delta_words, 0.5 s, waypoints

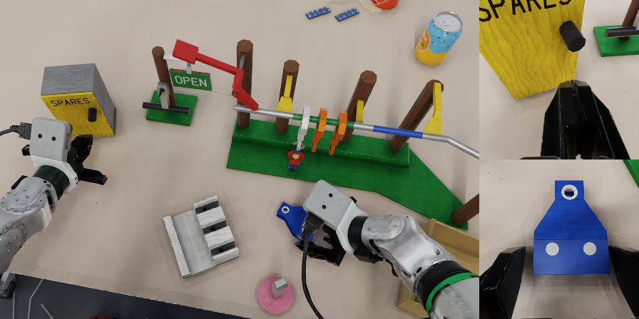R 114 650 215, -54 77 35, 53 -1 84, 66. L -249 592 345, 19 42 89, 98 0 -21, 0. Camera 662, 0 89 46, 100 0 0

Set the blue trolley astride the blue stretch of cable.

R right 2 up 12 tipaway 0 close 24 L right 21 up 8 near 9 tipaway 6 cw 6 tipleft 8 open 2
